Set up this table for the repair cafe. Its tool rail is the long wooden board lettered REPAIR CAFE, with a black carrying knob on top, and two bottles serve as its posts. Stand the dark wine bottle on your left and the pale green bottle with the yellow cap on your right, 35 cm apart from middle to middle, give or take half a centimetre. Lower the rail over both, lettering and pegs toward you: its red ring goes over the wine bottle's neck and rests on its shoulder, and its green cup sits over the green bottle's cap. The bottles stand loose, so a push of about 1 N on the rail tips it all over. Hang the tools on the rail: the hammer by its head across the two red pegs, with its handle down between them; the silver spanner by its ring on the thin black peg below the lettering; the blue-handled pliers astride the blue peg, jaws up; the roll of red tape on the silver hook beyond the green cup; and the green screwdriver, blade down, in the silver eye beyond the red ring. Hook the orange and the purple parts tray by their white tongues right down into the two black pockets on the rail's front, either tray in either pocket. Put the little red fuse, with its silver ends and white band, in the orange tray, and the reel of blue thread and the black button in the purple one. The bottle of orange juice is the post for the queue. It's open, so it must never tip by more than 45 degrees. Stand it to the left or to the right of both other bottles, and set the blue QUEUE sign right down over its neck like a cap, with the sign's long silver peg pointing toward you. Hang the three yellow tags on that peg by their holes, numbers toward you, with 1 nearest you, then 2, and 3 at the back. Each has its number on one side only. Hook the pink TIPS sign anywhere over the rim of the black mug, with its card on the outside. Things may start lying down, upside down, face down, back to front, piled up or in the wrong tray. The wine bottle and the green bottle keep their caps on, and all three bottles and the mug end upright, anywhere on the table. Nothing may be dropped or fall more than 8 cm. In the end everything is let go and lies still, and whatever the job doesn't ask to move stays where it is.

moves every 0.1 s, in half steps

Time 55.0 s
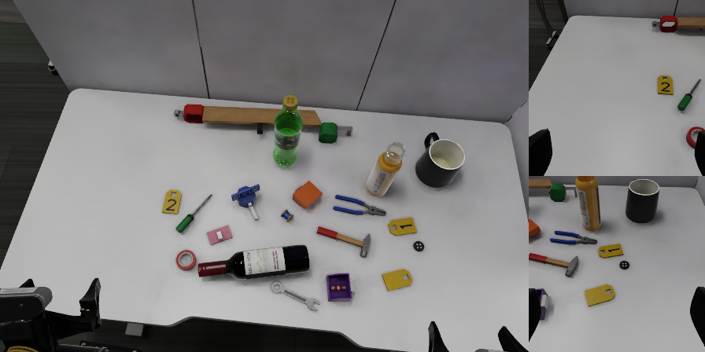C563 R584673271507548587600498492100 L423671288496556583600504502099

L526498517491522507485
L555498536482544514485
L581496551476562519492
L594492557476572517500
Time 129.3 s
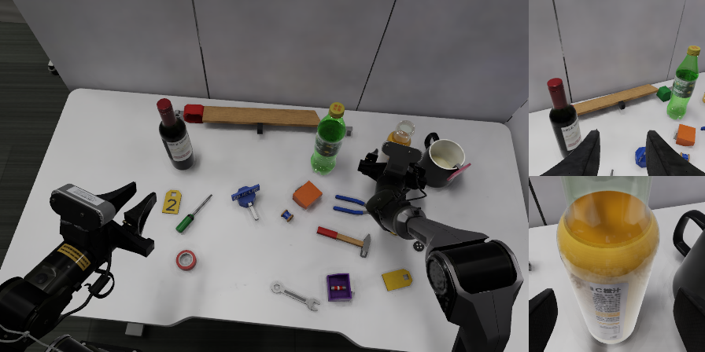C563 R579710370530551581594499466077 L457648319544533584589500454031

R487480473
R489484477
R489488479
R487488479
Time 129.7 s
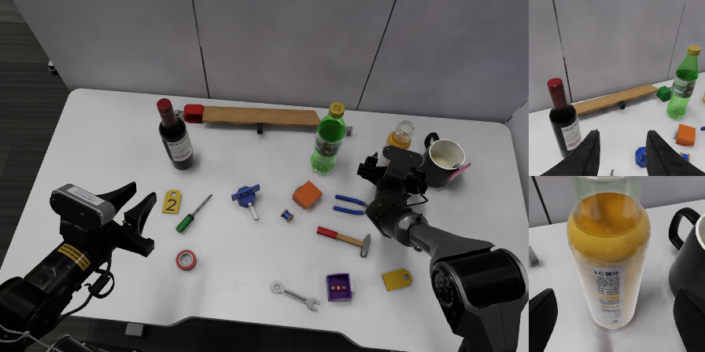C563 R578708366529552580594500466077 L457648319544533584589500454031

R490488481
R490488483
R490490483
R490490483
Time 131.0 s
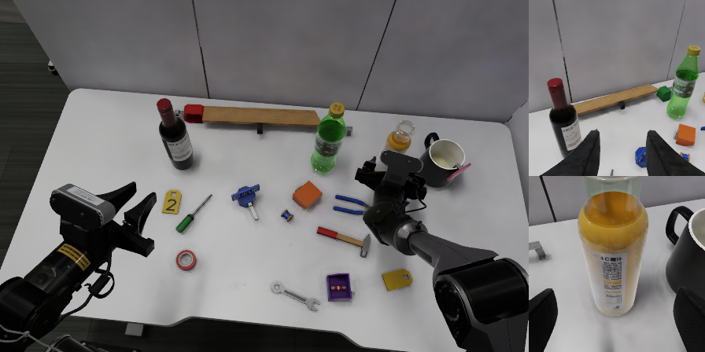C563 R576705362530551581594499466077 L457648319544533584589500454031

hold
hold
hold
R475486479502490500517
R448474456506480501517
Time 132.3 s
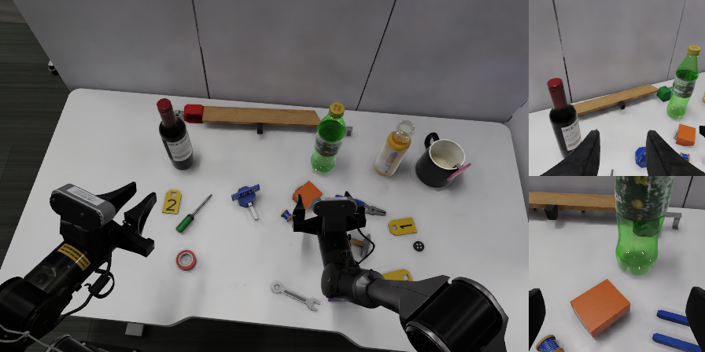C563 R533706342492542591600501509094 L457648319544533584589500454031

R363542466508464501500
R360540475510464503500
R364536490510464503500
R371536500510464503500
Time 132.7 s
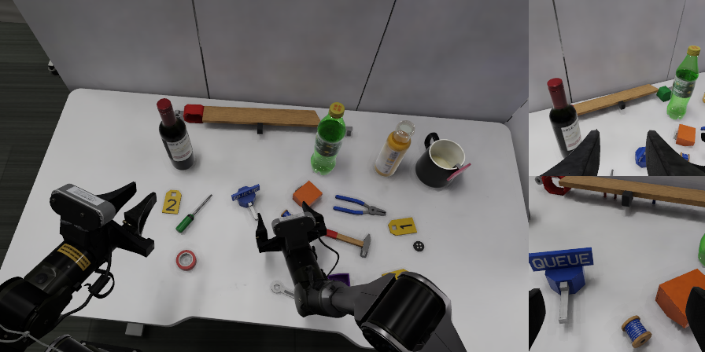C563 R511713338473538589596499529094 L457648319544533584589500454031

R401532518508470503500
R429530531506476501500
R459520525504486502500
R482512518
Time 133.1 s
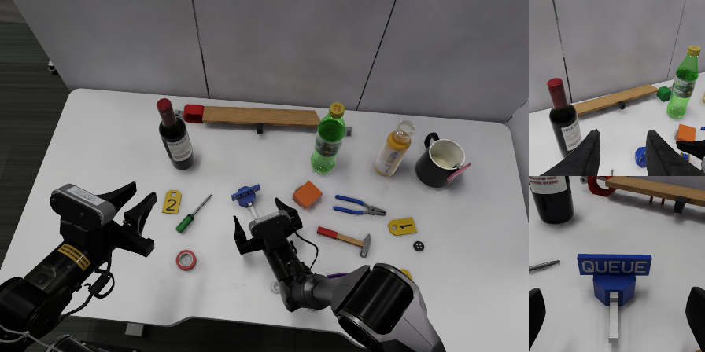C563 R500717340462534586591498541094 L457648319544533584589500454031

R495508511
R499506508
R501506508
R501504508
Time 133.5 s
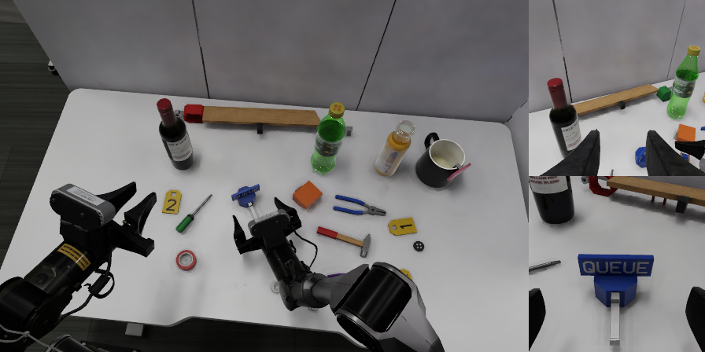C563 R499718341461534586591499542094 L457648319544533584589500454031

R501504506
hold
hold
hold
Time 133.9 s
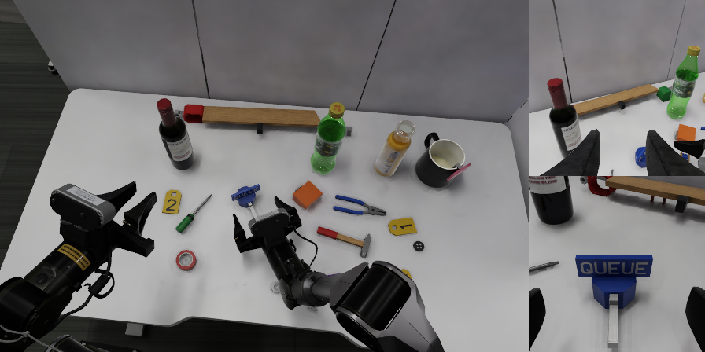C563 R499718341461534586591499541094 L457648319544533584589500454031

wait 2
R489508524
R477516547
R473522558
R473524558
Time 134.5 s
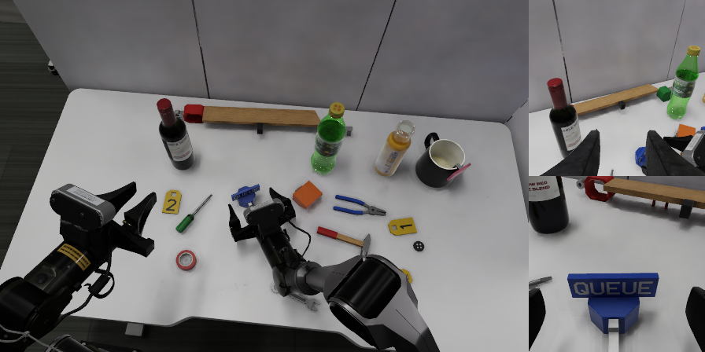C563 R496720349462533586591501540094 L457648319544533584589500454031

R479522543
R484518530
R488514520
R490512517
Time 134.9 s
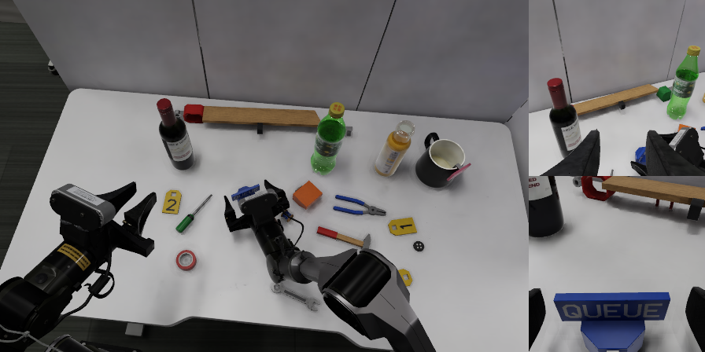C563 R493723355462534586591501541094 L457648319544533584589500454031

R493508511
R497506504
R498504498
R498504498
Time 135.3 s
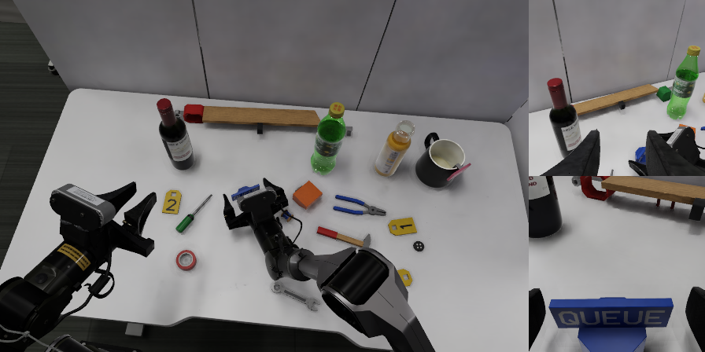C563 R493723356462534586591501541094 L457648319544533584589500454031

R498502498
R498502498
R498502498500500498464
R498500498500500500464
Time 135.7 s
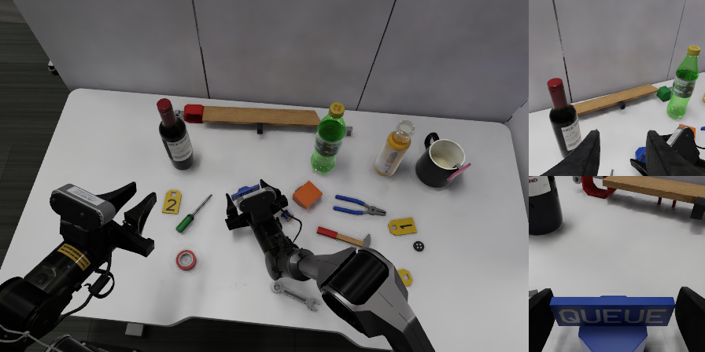C563 R493724356461534586591500541075 L457648319544533584589500454031

R500500498500500500479
R500500498500500500490
R500500498500500500490
R500500500500500500490
R502480500
R502458498
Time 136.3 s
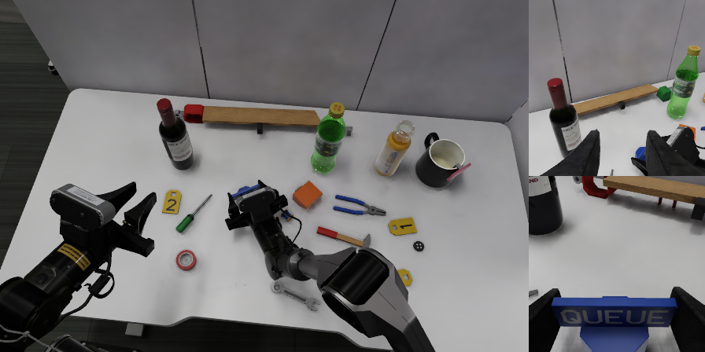C563 R493723355461535585591499541070 L457648319544533584589500454032

R502438498
R502420498
R502440500
R502466500
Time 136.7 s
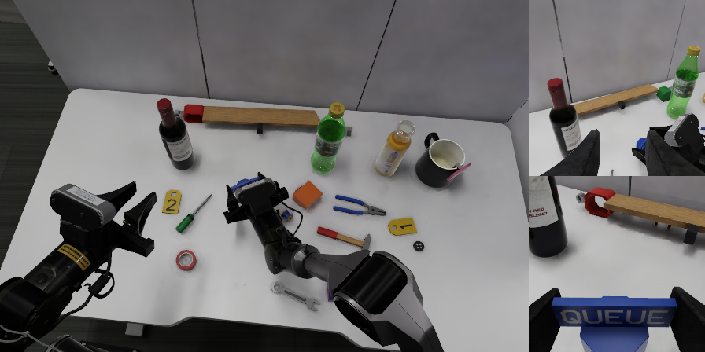C563 R493714356461535586591499541070 L457648319544533584589500454032

R504486500
R504492498
R504490500
R502490500
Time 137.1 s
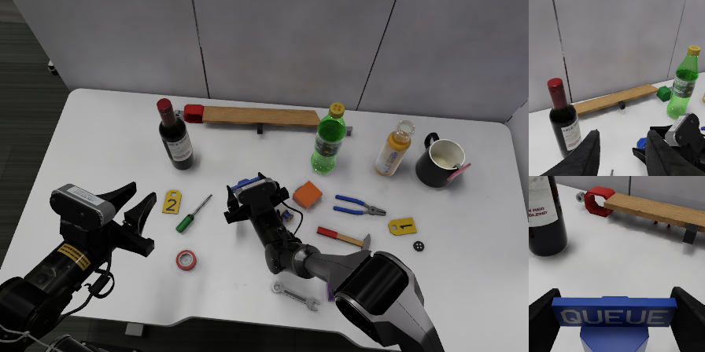C563 R493714356462535585591499541070 L457648319544533584589500454032

R502490500
R502492500
R500496500
hold
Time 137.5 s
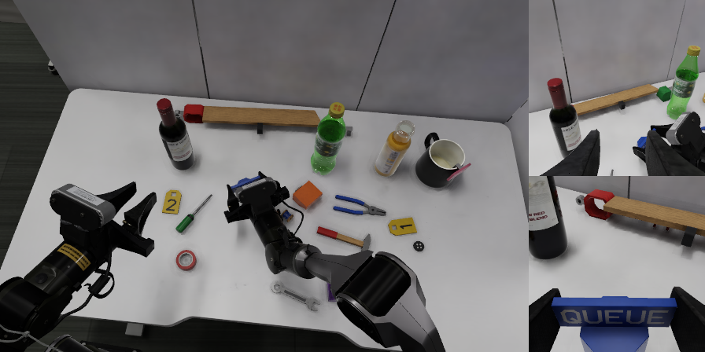C563 R493713356462535586591500541070 L457648319544533584589500454032

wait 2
R520470500
R540440501
R573420501500508500490
R597414506500514500490
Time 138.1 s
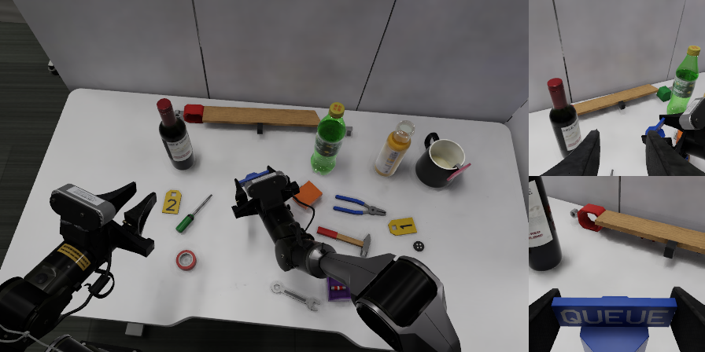C563 R500703355463534586592500539070 L457648319544533584589500454032

R616422508500520498490
R624432509498522498490
R626440513498524498490
R629442515498526498490
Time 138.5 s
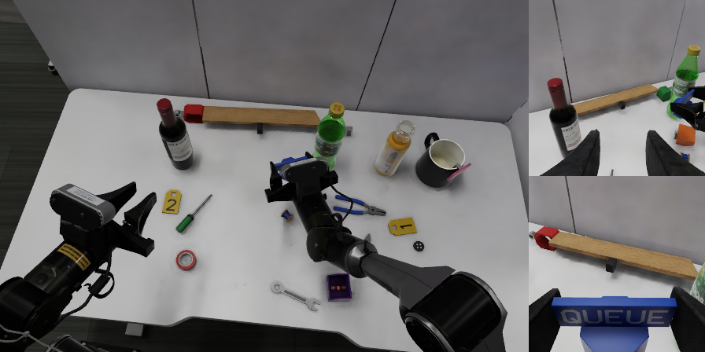C563 R520689357475534591596500527070 L457648319544533584589500454032

R629444519498526498490
R629446521498526500490
R628448525498526500490
R628450529496526500490
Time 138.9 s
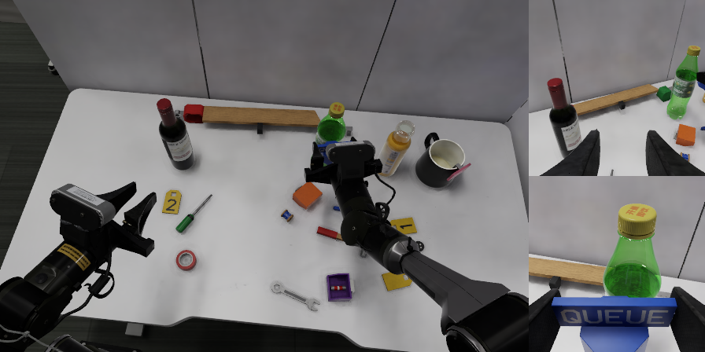C563 R542679361489534594599500511070 L457648319544533584589500454032

R627452533496526498490
R624448539498524500490
R623450548500522500490
R623456552500522500490
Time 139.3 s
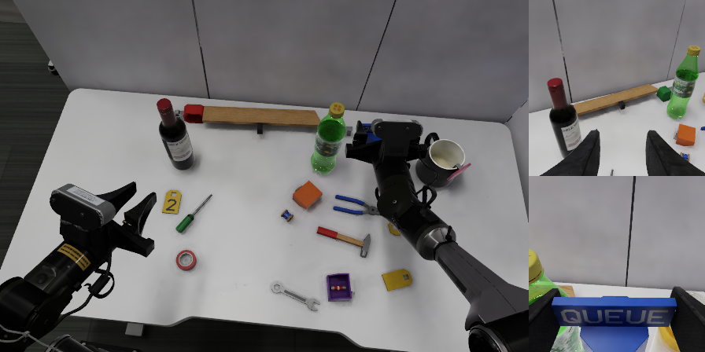C563 R563671368504534594600500496070 L457648319544533584589500454032

R614476557500514500490
R604496560500506500490
R568532546
R538554532
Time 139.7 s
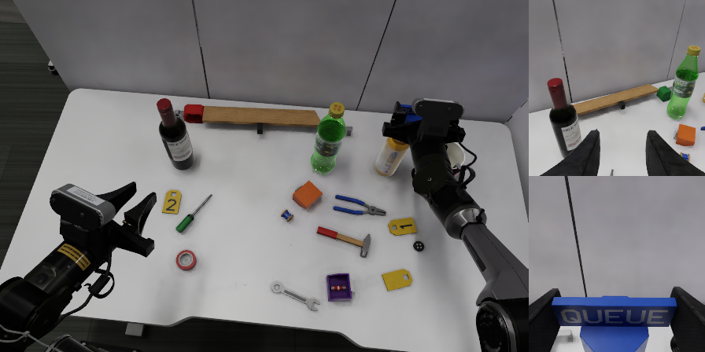C563 R581670376510533594599500490070 L457648319544533584589500454032

R512542519
R501526510
R501512506
R500508504
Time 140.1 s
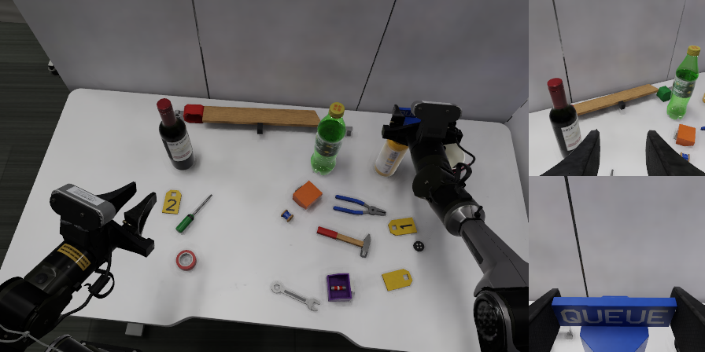C563 R581673377507534594600501492070 L457648319544533584589500454032

R502508504
R502508504
R502506504
R502502504
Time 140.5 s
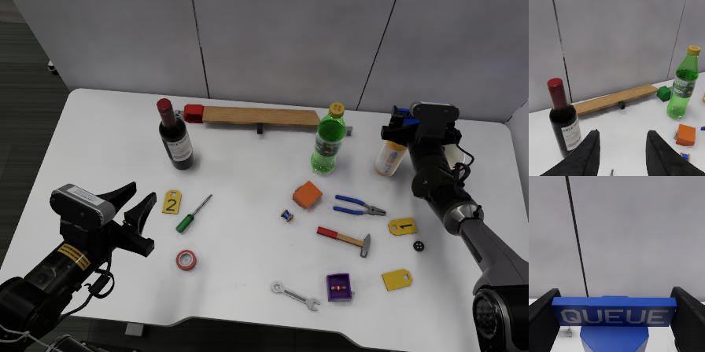C563 R580675377507535593600500492070 L457648319544533584589500454032

hold
R502498502
R502496502
hold
